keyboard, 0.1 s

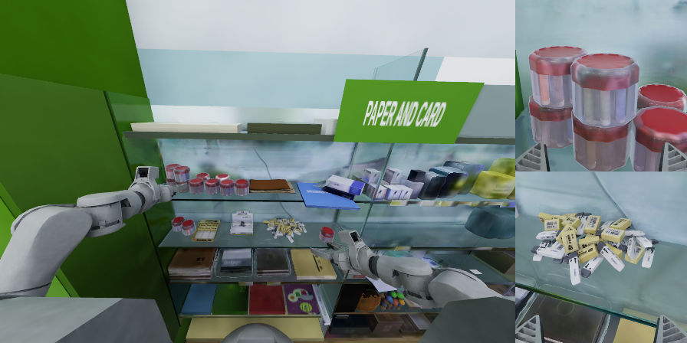R 304 559 497, -28 57 77, 94 0 35, 87. L -370 298 586, -9 29 95, 100 -1 10, 87. Base. Camera 675, 1 36 93, 100 -2 0

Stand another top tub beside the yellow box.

L> d1 r13 w7 B 0 0 -0.1
